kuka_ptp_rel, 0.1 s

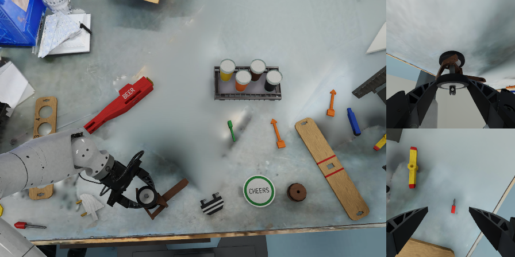R joints -73 20 30 -91 149 24 -26, 263 -631 61, 21 -23 -95, -81 -59 -4, 89. L joints 154 48 -109 -101 130 31 44, 262 139 63, -39 -58 -71, 84 -54 -1, 64. Camera 120 6 1026, 34 -2 -94, -5 -100 0

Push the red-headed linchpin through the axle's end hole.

R: PTP_REL {A1 -1.37, A2 -0.51, A3 0.76, A4 0.77, A5 1.52, A6 0.15, A7 -0.85}
L: GRIP(22.8)
